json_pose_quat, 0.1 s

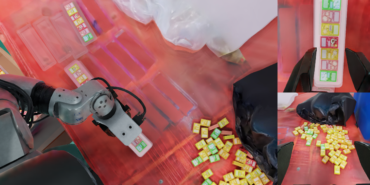R 166 -139 171, 93 18 -32, 19 -98 2, 82. L 170 102 53, 10 -39 -91, -97 -25 0, 39. Camera 165 7 933, 10 17 -98, 87 -50 0
{"right": {"position": [0.166, -0.139, 0.171], "rotation": [0.050, -0.808, -0.083, -0.582], "gripper": 0.082}, "left": {"position": [0.170, 0.102, 0.053], "rotation": [0.128, 0.775, -0.597, 0.163], "gripper": 0.039}}

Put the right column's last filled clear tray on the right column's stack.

{"right": {"position": [0.165, -0.139, 0.171], "rotation": [0.050, -0.808, -0.083, -0.581]}, "left": {"position": [0.166, 0.113, 0.073], "rotation": [0.130, 0.775, -0.597, 0.161], "gripper": 0.040}}
